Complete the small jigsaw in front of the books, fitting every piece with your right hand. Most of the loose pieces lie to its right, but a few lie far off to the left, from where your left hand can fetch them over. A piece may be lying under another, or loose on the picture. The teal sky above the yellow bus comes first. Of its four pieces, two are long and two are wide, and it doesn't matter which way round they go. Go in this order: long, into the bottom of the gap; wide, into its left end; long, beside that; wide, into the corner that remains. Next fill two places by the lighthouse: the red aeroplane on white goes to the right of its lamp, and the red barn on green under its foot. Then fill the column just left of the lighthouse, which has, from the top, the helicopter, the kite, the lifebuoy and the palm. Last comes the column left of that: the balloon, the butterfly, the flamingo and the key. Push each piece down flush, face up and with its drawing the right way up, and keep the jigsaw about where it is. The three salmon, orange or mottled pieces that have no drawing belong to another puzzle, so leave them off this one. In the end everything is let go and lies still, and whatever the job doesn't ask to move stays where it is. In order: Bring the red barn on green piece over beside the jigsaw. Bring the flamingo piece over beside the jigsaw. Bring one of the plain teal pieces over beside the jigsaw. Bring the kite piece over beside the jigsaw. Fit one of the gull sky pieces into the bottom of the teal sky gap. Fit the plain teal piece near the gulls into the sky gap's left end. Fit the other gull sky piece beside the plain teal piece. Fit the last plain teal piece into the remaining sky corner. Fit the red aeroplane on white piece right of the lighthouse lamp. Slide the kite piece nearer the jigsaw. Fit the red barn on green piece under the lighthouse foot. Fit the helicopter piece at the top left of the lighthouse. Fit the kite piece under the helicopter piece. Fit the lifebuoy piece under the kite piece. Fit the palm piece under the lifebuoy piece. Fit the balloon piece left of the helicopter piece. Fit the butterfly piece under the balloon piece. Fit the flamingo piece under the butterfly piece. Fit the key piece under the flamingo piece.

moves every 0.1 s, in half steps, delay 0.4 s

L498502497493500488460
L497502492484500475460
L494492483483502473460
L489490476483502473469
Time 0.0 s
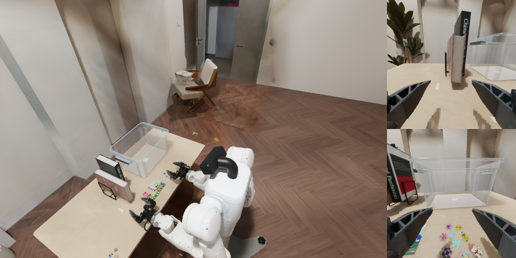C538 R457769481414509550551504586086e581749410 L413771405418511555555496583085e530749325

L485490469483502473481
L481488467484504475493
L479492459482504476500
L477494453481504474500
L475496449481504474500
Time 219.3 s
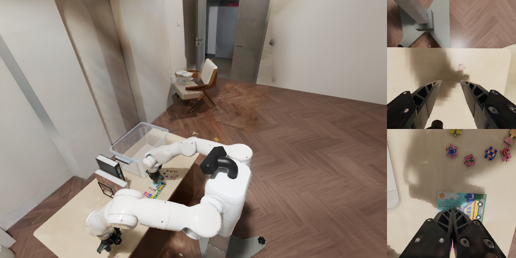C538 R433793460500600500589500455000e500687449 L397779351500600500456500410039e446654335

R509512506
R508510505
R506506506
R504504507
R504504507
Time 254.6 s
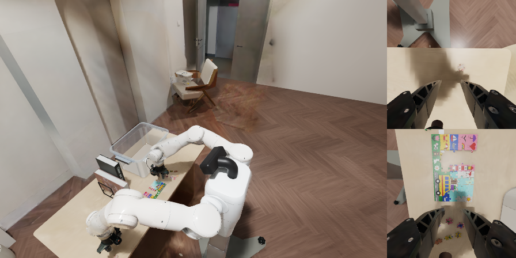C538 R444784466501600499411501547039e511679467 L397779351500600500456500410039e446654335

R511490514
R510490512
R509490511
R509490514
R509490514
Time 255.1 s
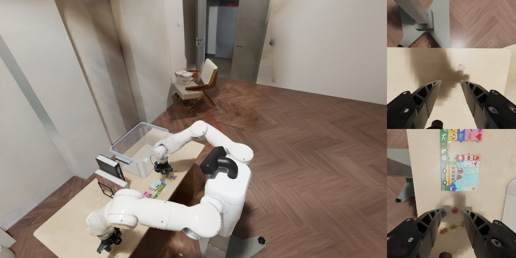C538 R450781470501600499411501546039e516675472 L397779351500600500456500410039e446654335

R505492511
R500494504
R498496504
R498496504
R496496505
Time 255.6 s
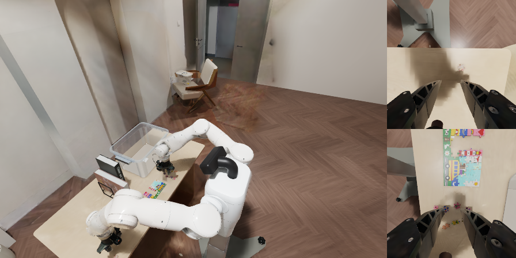C538 R453780471501600499412501547039e519673474 L397779351500600500456500410039e446654335

R496496505
R498496504
R499498503
hold
hold
hold
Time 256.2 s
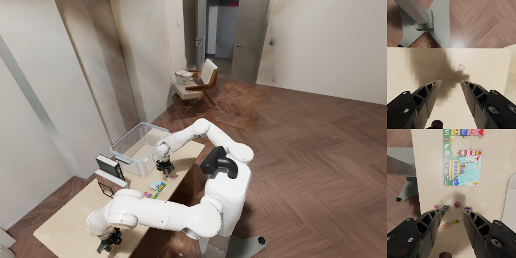C538 R453779472500600500411500546039e519673474 L397779351500600500456500410039e446654335

L512506523502498499484
L524512546502498499484
L536516560500498500491
L537518562
L535516556
L534518554
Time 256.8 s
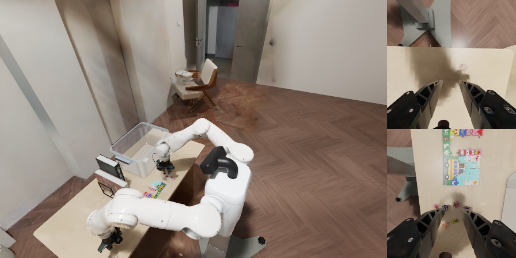C538 R453779472500600500412500547039e519673474 L398779353500600500457500410033e446654335

L536518557500498500500
L540520563
L526512541
L526512541
L530516552499498498500
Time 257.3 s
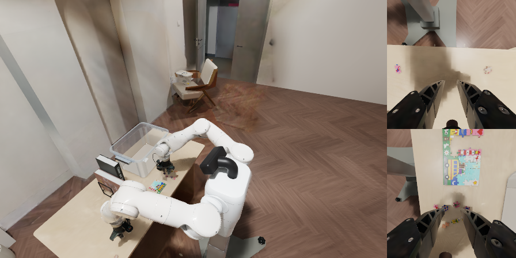C538 R453779472500600500412500547039e519673474 L405783367499600500458500409024e446654343

L541520564
L522512538
L521510537498498501500
L521512541
L527514547
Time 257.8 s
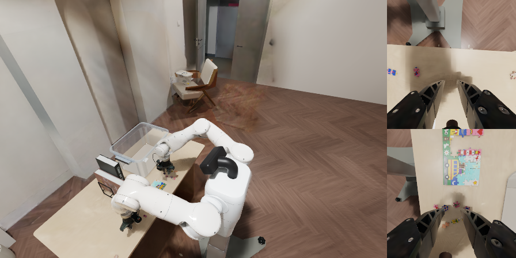C538 R453779472500600500412500547039e519673474 L414787382500600500460500408024e447656352

L520512535498500501500
L511506521
L509504518
L509506518
L510506520500498500500
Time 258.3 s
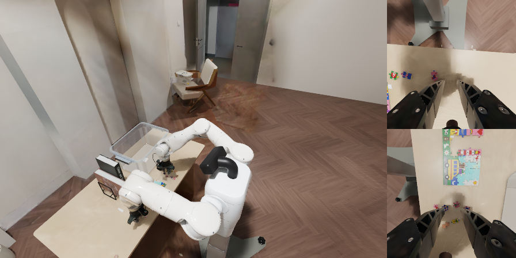C538 R453779472500600500412500547039e519673474 L420790392500600499462499408024e448658359

L508506516
L507504515
L507504515
L507504515
L506504513
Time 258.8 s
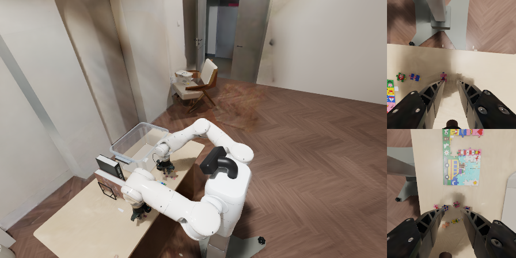C538 R453779472500600500412500547039e519673474 L422791396500600498462498407024e449659363

L503502505
hold
hold
hold
L501506502
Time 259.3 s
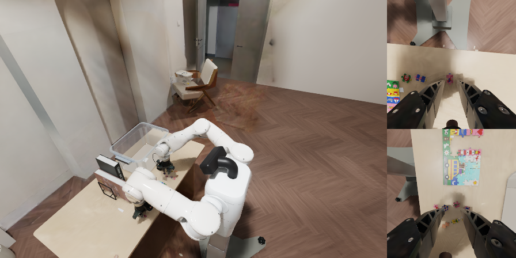C538 R453779472500600500412500547039e519673474 L424791399500600498463498407024e450660365

L501510502498498501500
L501512502
L501512502
L500506500
hold
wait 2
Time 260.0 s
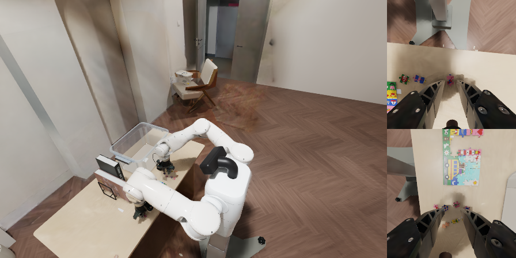C538 R453779472500600500412500547039e519673474 L424793399499600497463497407024e450661365

hold
hold
L500502500500500500486
L500502500500500500486
L503502501500500500492
L503502501
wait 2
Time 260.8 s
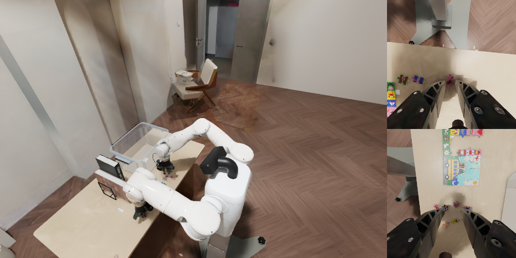C538 R453779472500600500412500547039e519673474 L424794399499600497463497407016e449662366

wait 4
L501492502
L499486503
L505482516502506499500
L513484525502510499500
L514488522500510500500
L512496519500508500500
L510502515500506500500
L510504515500506500500
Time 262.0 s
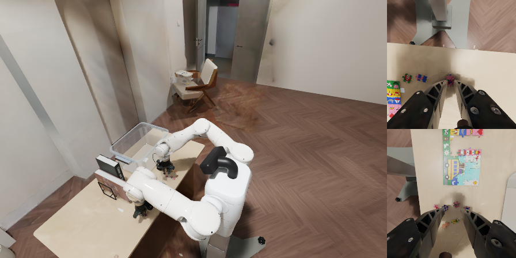C538 R453779472500600500412500547039e519673474 L424792401499600498461498408013e450661366

L509506514500506500500
L509504514500506500500
L504502507
L502506503
L500512500
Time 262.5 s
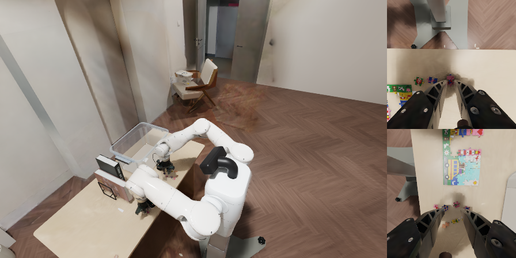C538 R453779472500600500412500547039e519673474 L427792405499600498455498411013e451661368

L500510500
hold
hold
hold
hold
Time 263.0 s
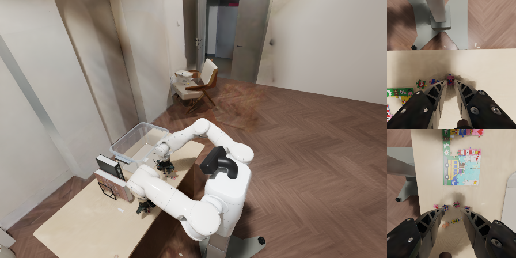C538 R453779472500600500412500547039e519673474 L428793407499600498453498412013e451662370

L498498501500500500505
L498500501500500500505
L500500500
hold
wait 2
L502490499
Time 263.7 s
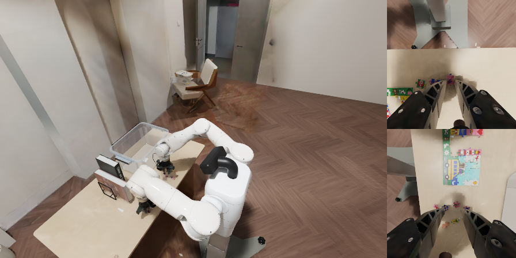C538 R453779472500600500412500547039e519673474 L428794407499600498453498412017e451662370

L502482499
L486478478500500500522
L472482456502498499522
L463482438502498499512
L464482435
L467484445503498501500
L467484445
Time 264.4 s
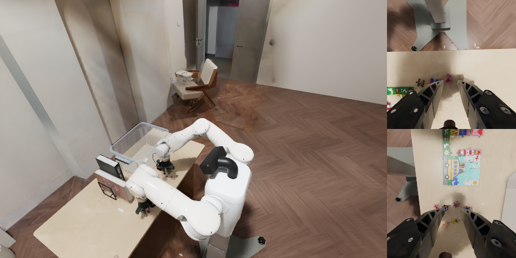C538 R453779472500600500412500547039e519673474 L427791404499600498453498412032e451660368

L467482440
L464480435
L477488460
L475488461
L471484450
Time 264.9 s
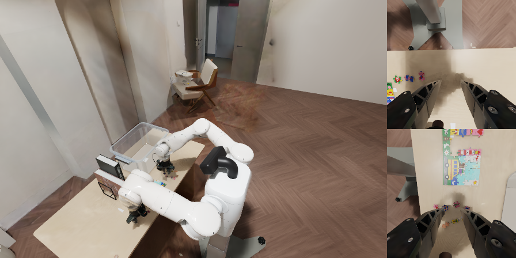C538 R453779472500600500412500547039e519673474 L418787389500600500453500412039e448656357

L461480435
L473486461
L475488464
L474486459
L471486454
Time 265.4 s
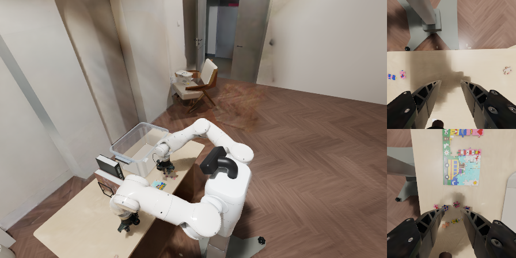C538 R453779472500600500412500547039e519673474 L413784377500600500453500412039e447654350

L476488466
L485492481
L488494484
L488494484
L485492481
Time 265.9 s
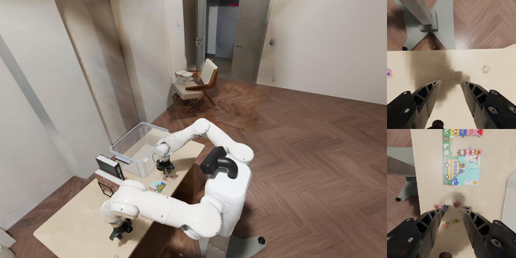C538 R453779472500600500412500547039e519673474 L406781366500600499453500412039e447652343

L488492484
L489494486
L490494488
L490494488
L489494490
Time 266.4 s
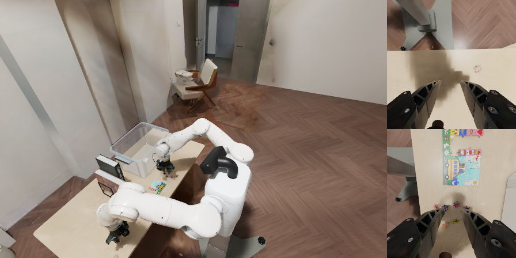C538 R453779472500600500412500547039e519673474 L404780362500600500453500412039e447652340

L492496495
L494498499
L496498498
hold
hold
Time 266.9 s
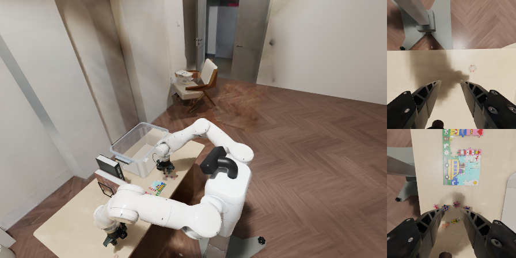C538 R453779472500600500412500547039e519673474 L402779358500600499453500412039e447652338

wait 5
R492504479500504500489
R485510457500510500489
R479516433498510501493
R478520428498510501500
R483518435499508498500
R481516436499506498500
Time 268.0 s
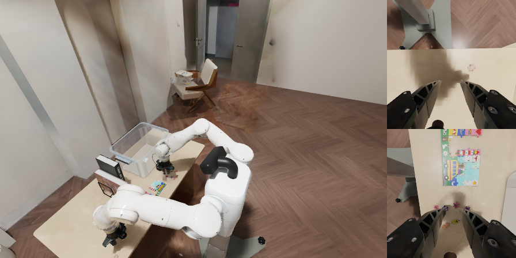C538 R452780470500600501413500549032e518673474 L401779358500600500453500411039e447652338

R476516432498508501500
R476518425498508501500
R486512452
R484512453497504499500
R479516445500508500500
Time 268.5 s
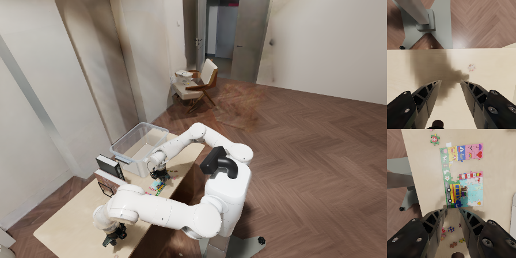C538 R447783456500600501417500556028e513677469 L401779358500600500453500411039e447652338

R478520424500508500500e468518454
R487512449e476504466
R488510463500504500500
R484510463500506500500
R485512450500506500500
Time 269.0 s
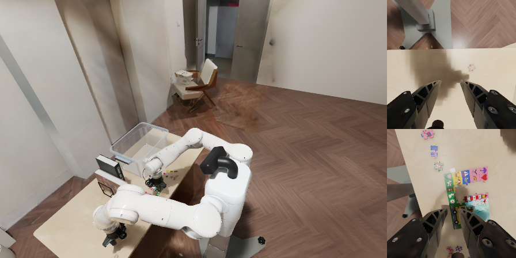C538 R442787440500600500422500562028e507683462 L401779358500600500453500411039e447652338

R486510459
R492508472497502499500e486496474
R493506478497504499500e487490475
R490504492503504501500
R493502488503504501500
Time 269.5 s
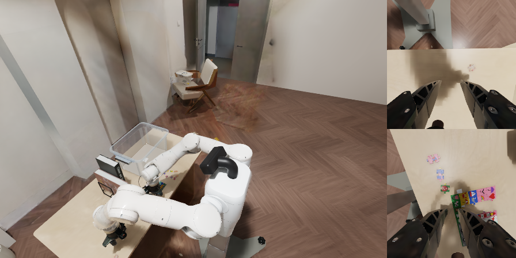C538 R438790430500600501425499566028e502686454 L401779358500600500453500411039e447652338

R495504484
R496504479498504501500
R495504482e491490478
R497506483499504498500e488486474
R493500500
